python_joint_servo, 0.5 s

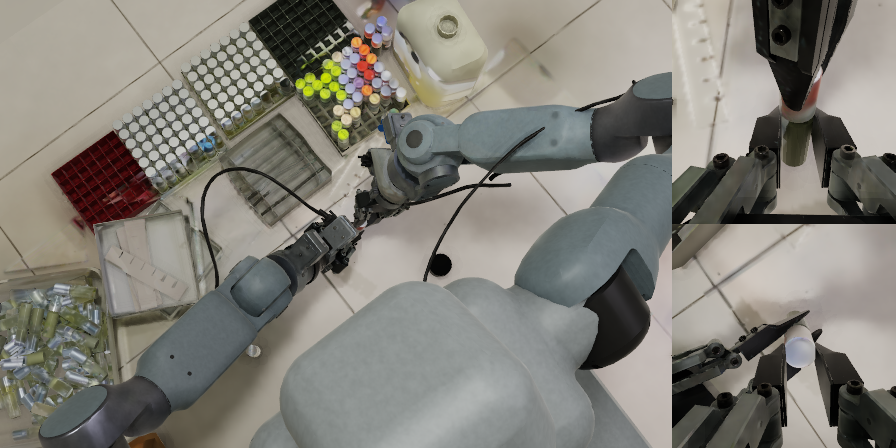R joints -43 35 -40 96 132 -20 36, 262 -158 82, -1 39 -92, -44 -83 -35, 18. L joints 27 -69 71 -75 -31 12 9, 264 -150 46, 3 -67 -74, -100 -6 1, 17. Camera 88 26 1659, 13 -9 -99, -60 -80 0
right.servo_j([-0.758, 0.616, -0.691, 1.674, 2.308, -0.343, 0.627])
right.gripper.move(0.018)
left.servo_j([0.469, -1.203, 1.231, -1.301, -0.539, 0.215, 0.158])
left.gripper.move(0.017)

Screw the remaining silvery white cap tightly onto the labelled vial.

right.servo_j([-0.759, 0.612, -0.684, 1.674, 2.312, -0.350, 0.618])
right.gripper.move(0.035)
left.servo_j([0.475, -1.199, 1.229, -1.303, -0.540, 0.216, 0.150])
left.gripper.move(0.004)
